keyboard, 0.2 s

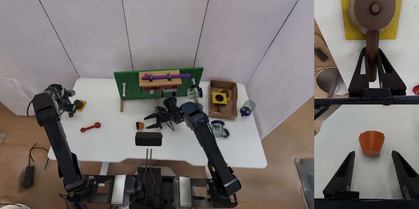R -61 959 526, -95 21 -23, -22 10 97, 62. L -523 971 618, 7 97 24, 97 -1 -23, 16. Camera 992, 0 82 57, 100 0 0

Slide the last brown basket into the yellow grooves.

L> a2 r1 x16
